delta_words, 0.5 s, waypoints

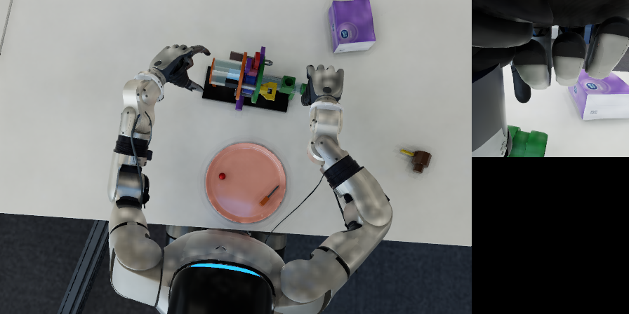R 162 790 254, -7 99 10, -15 9 -99, 35, tips -14 -73 126, -14 -121 125, -1 -82 78, 13 -84 74, 29 -88 66. L -77 785 287, 80 59 -10, 17 -6 98, 67, tips 14 47 136, 13 132 135, 20 80 83, 32 82 74, 44 86 63. Camera 899, 0 99 12, 100 0 0

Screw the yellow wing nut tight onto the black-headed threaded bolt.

R left 4 down 5 away 2 tipnear 4 cw 2 tipleft 1 close 1r500500500 L right 11 down 7 away 9 tipnear 3 cw 1 tipright 1 open 3t500500500i500500500m500500500
